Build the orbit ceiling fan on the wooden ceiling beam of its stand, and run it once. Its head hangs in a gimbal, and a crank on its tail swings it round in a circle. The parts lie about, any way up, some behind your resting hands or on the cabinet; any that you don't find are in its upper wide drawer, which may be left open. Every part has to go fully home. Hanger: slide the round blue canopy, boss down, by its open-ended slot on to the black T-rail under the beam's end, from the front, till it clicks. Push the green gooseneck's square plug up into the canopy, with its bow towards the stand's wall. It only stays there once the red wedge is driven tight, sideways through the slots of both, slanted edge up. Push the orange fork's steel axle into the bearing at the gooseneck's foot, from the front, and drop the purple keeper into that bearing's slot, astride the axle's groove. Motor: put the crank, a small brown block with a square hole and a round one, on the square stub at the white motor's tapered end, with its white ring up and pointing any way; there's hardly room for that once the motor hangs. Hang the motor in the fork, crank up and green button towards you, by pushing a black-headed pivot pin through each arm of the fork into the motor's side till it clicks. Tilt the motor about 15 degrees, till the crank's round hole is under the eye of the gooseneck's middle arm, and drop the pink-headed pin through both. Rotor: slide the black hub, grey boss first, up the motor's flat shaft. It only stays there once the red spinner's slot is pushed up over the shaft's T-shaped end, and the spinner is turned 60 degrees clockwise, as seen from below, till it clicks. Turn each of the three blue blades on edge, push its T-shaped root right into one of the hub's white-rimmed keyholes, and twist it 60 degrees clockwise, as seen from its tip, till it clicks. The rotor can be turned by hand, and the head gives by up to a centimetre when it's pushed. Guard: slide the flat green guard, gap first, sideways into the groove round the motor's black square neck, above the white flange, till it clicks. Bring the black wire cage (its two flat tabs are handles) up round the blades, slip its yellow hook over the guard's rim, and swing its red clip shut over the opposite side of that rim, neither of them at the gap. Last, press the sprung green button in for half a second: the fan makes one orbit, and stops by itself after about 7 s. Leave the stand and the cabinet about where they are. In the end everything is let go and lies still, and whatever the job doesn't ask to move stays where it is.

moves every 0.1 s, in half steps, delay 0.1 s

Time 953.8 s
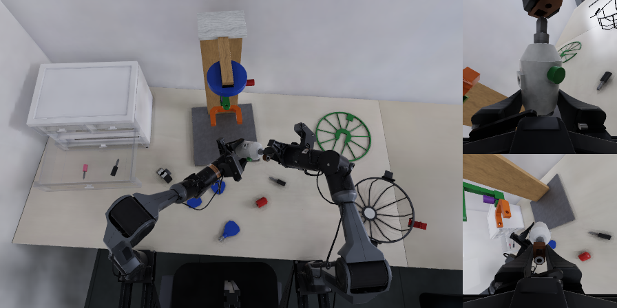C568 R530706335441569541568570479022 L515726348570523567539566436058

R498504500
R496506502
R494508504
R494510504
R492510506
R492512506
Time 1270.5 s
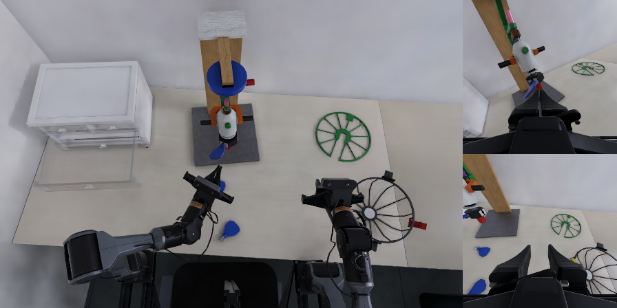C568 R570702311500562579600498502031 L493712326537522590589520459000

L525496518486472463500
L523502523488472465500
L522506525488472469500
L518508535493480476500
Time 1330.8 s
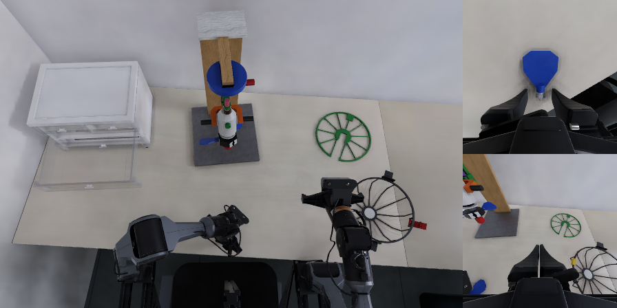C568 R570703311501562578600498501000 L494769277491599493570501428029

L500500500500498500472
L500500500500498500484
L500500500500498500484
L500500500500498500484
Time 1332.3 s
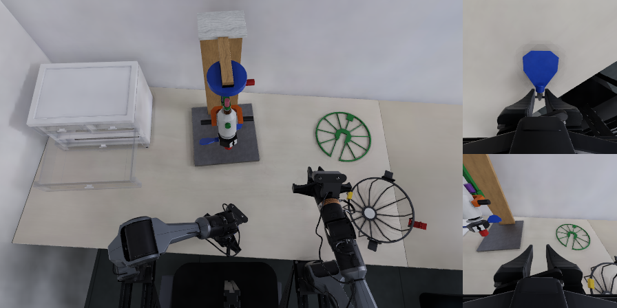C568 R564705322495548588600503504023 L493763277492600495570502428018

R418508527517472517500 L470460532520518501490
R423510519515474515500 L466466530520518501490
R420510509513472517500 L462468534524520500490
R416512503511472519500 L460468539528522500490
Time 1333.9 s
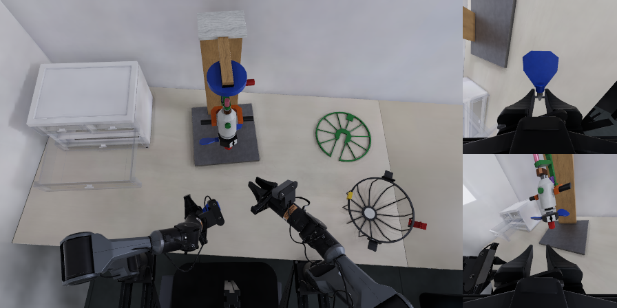C568 R517716313431526567572538558023 L475745296504589546533542416018

R449516449489472515500 L493468522524522497490
R452516443487470513500 L497466520526524496490
R452516435483468513500 L501462518528526494490
R458516442485472513500 L503466516524522495490
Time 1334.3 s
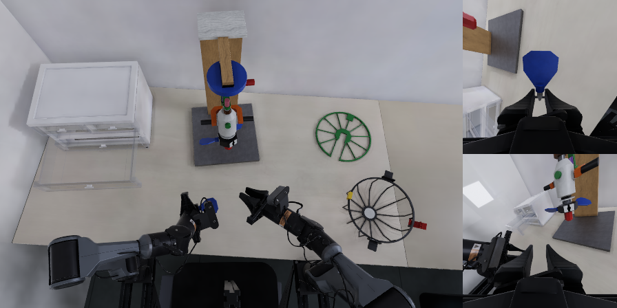C568 R510718305421525555560547565023 L473742299511583555524551418018

R462516438483472511500 L509464513524524495490
R466514440483474511500 L511464511522524495490
R468514442483474511500 L513466509522524495490
R477510459488482507500 L508474507516516497490
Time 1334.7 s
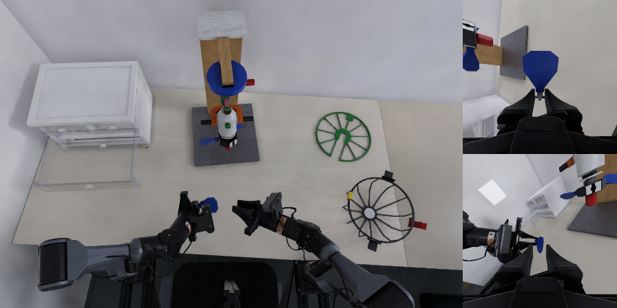C568 R504721294411525539546558568023 L474737301521575562514561422018

R489504479494490504500 L514470507520520497490
R493502490496494502500 L518464505522524497490
R496502494 L520464505522524495490
R496502496 L520466503518520495490
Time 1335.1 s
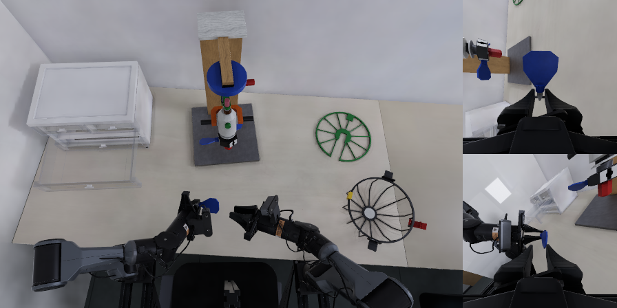C568 R503721291409524535542560568023 L476734301529569566505568427018

R498500496 L518470501516516495490
R498500498 L516472499514514495490
L516474499514514495490
L514474499512514495490
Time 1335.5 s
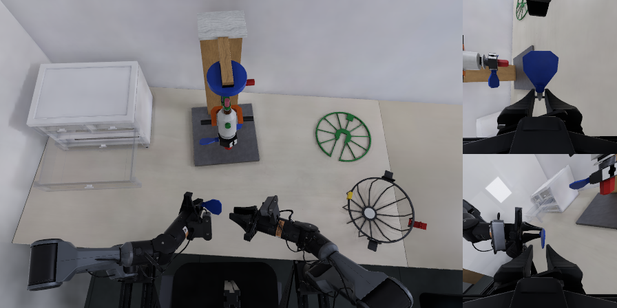C568 R502721291409525534542560568023 L478731301535565568500572431018

L514474499512514495490
L512478499510510497490
L508484501508506498490
L504486502506504498490
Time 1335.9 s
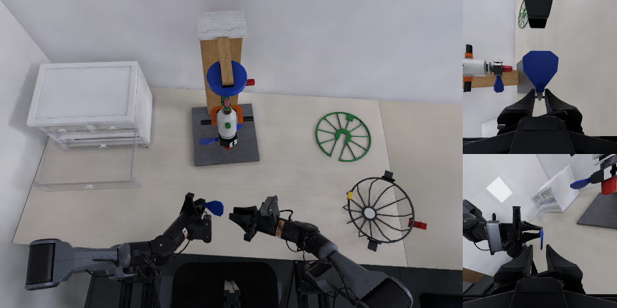C568 R502721291409524534541560568023 L480730300539562568498574433018

L504488502
L502488502
L502488502
L502488504
L504488504
L504488504
L502488504
L502488504
L502488504
L502488504
R482508505500502502500 L502488504
R467514512 L502490502
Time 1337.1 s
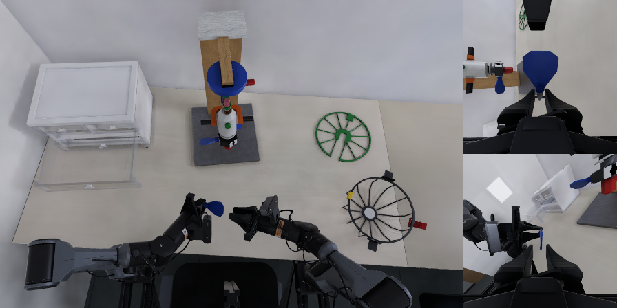C568 R502722291409524533541561568023 L480729300540562568497575434018

R457516515500502504500 L502490502
R457508519502500506500 L502490502
R467500514504500506500 L502490502
R471496512504500504500 L502490502
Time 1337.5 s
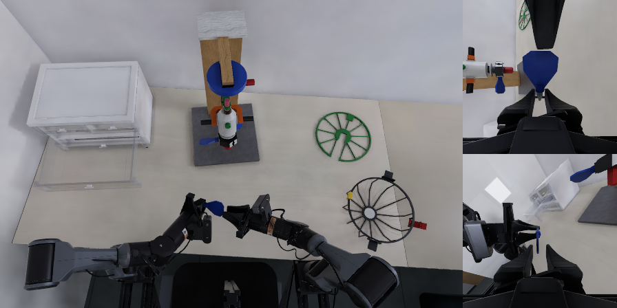C568 R496726293409524534541563566023 L480729300540561568497575434018

R472496508 L502490502
R472496508 L502492502
R480494507 L502492502
R480494507 L502492502
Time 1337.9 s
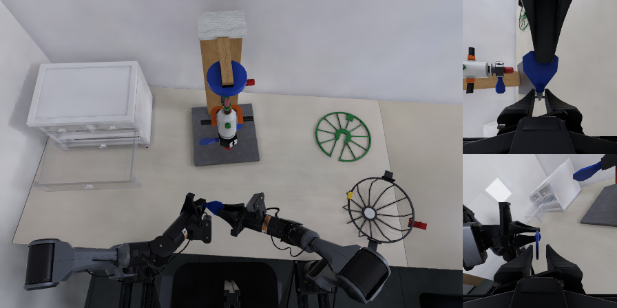C568 R493727294409524534541563566023 L480729300540561568497575434018

R480496505 L502492502
R478496505 L502492502
R478496507 L502492502
R482494505 L502492502
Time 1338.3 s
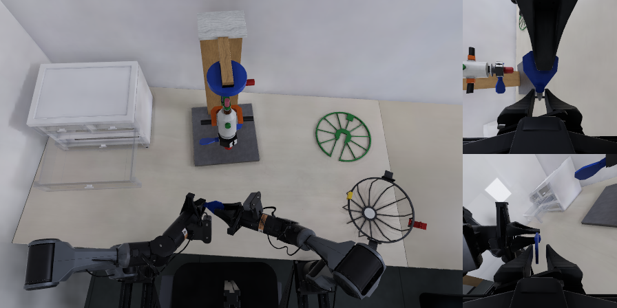C568 R490727295409524534541563566023 L480729300540561568497575434018

R486492503 L502492502
R492492500 L502494502
R494492500 L500496502
R494492500
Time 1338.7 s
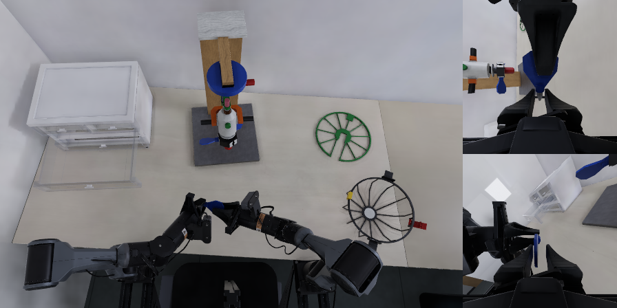C568 R489727296409524534541562566023 L480728300541560569497576435018

R494492500
R494492500
R494492500
R494492500
R496492500
R496494500
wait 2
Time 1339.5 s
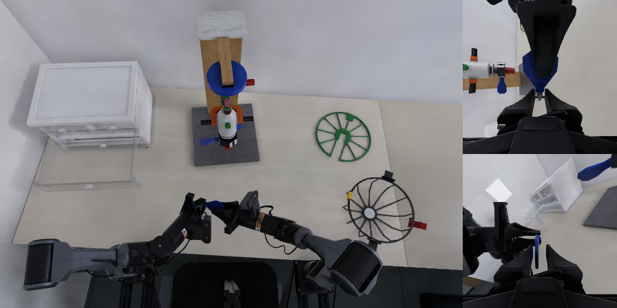C568 R489727296409523534541562567023 L480728300541560569497576435018

R502490498
R504480498504502498500
R504482500
R502490500
R502496500
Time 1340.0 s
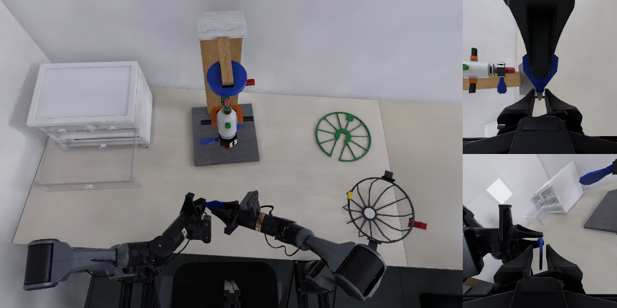C568 R488725296409523535541561568023 L480728300541560569497576435018

hold
R504496500
R504496502
R502498502
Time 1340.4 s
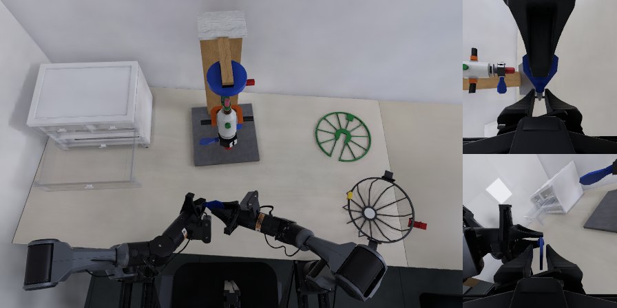C568 R488725296409523535541560568023 L480728300541560569497576435018

hold
hold
hold
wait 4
R502500502
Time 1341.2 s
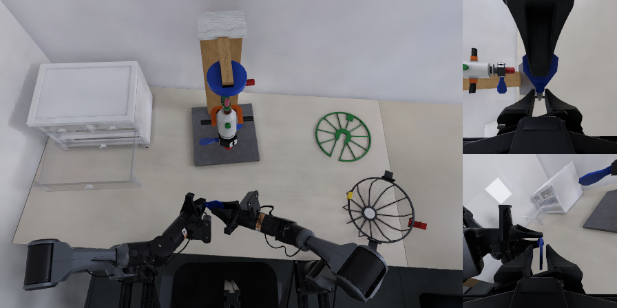C568 R489724296409523535542560568023 L480728300541560569497576435018

R504504504
R502504502
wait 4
R502502500500500500477
R500502500500500500477
